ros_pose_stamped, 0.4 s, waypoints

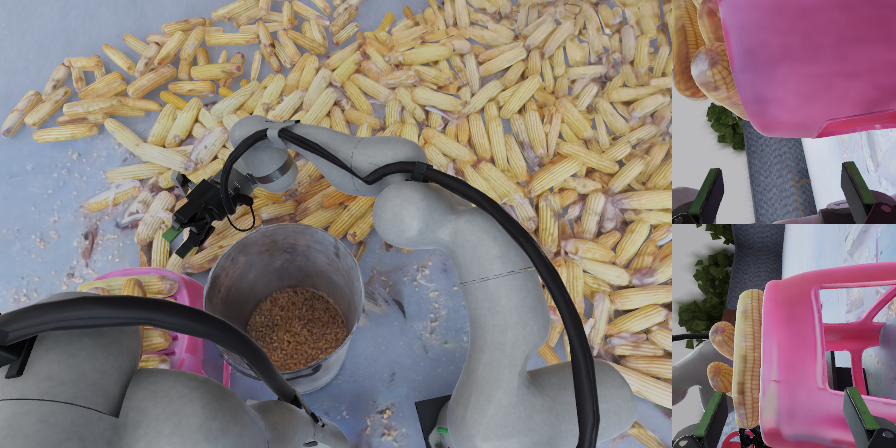R 453 230 290, -70 72 -4, 11 5 -99, 85. L 104 249 289, 62 78 -3, -14 7 -99, 86. Camera -15 -39 1099, 49 -9 -86, -19 -98 0
right_pose: {position: {x: 0.4527, y: 0.2297, z: 0.2897}, orientation: {x: -0.651, y: -0.308, z: 0.225, w: 0.656}}
right_gripper: {position: 0.0854}
left_pose: {position: {x: 0.1037, y: 0.2490, z: 0.2885}, orientation: {x: -0.660, y: 0.286, z: -0.179, w: 0.672}}
left_gripper: {position: 0.0856}

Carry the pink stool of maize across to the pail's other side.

right_pose: {position: {x: 0.4523, y: 0.2316, z: 0.2887}, orientation: {x: -0.652, y: -0.308, z: 0.225, w: 0.656}}
right_gripper: {position: 0.0856}
left_pose: {position: {x: 0.1044, y: 0.2503, z: 0.2882}, orientation: {x: -0.662, y: 0.282, z: -0.173, w: 0.673}}
